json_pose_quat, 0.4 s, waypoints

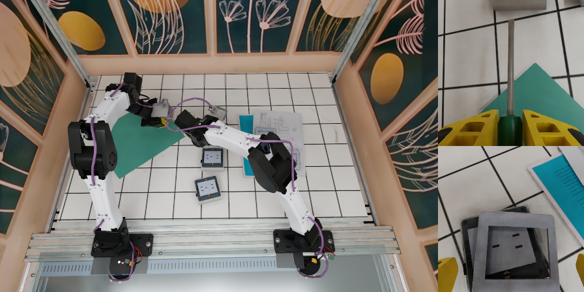R 403 -21 82, 63 -31 -71, -43 -90 1, 92. L 448 180 92, 13 -59 -80, -97 9 -23, 18. Camera -142 -20 933, 49 -1 -87, -2 -100 0
{"right": {"position": [0.403, -0.021, 0.082], "rotation": [0.091, 0.902, -0.203, 0.369], "gripper": 0.092}, "left": {"position": [0.448, 0.180, 0.092], "rotation": [0.148, 0.612, -0.725, 0.280], "gripper": 0.018}}

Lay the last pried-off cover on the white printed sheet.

{"right": {"position": [0.416, -0.034, 0.058], "rotation": [-0.015, 0.935, -0.250, 0.250], "gripper": 0.093}, "left": {"position": [0.448, 0.180, 0.093], "rotation": [0.148, 0.612, -0.725, 0.281], "gripper": 0.000}}
